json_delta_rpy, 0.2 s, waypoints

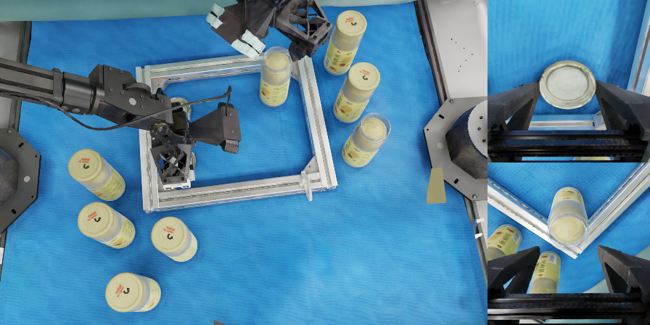R 154 -89 182, 0 1 -100, 73 69 0, 62. L 20 103 14, 0 0 -100, -100 -6 0, 55. Camera -255 -12 784, 32 -1 -95, -6 -100 -1

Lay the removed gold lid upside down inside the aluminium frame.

{"right": {"position": {"x": 0.1, "y": -0.7, "z": -7.8}, "rotation": {"roll": 0.0, "pitch": 0.0, "yaw": 0.2}, "grip": 1.00}, "left": {"position": {"x": -0.3, "y": 0.9, "z": 0.9}, "rotation": {"roll": 0.0, "pitch": 0.0, "yaw": 0.1}, "grip": 1.00}}
